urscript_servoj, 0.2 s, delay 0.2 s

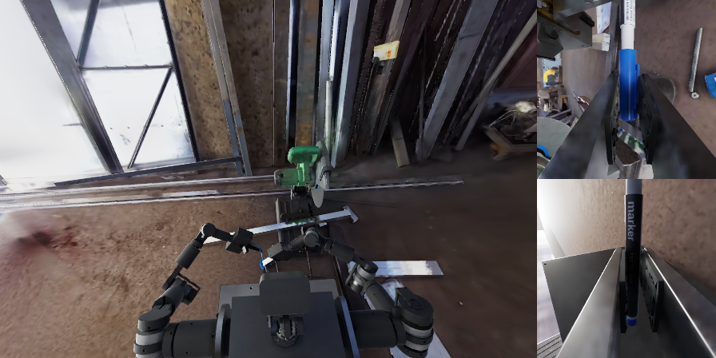R joints 143 -92 24 68 89 -60 -146, 324 53 267, -22 78 -59, 16 -57 -81, 9. L joints -118 -81 126 -79 -77 74 147, 405 91 267, -14 -84 -53, -15 54 -83, 11. Camera -47 22 1396, 64 0 -77, -4 -100 -3
servoj([2.4901, -1.5970, 0.4266, 1.1919, 1.5514, -1.0471, -2.5506]) # right
rq_move(229) # right
servoj([-2.0615, -1.4149, 2.2046, -1.3868, -1.3481, 1.2985, 2.5604]) # left
rq_move(222) # left

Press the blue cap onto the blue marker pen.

servoj([2.4929, -1.5975, 0.4269, 1.1924, 1.5509, -1.0519, -2.5438]) # right
rq_move(255) # right
servoj([-2.0006, -1.4003, 2.2125, -1.4982, -1.3076, 1.2920, 2.5056]) # left
rq_move(255) # left
